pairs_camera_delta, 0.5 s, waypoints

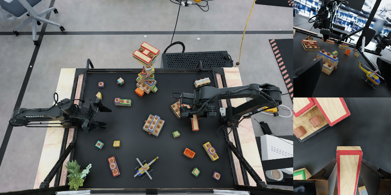R 274 117 988, 1 56 83, 100 -1 0, 31. L -199 99 866, 99 15 -8, -16 69 -70, 80. Camera 1010, 0 -41 -91

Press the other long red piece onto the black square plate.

R: position x=-77 y=-52 z=+16 rotation rx=+0.4 ry=-8.8 rz=-19.3 grip=-31 | L: position x=+0 y=+0 z=+0 rotation rx=+0.0 ry=+0.0 rz=-0.1
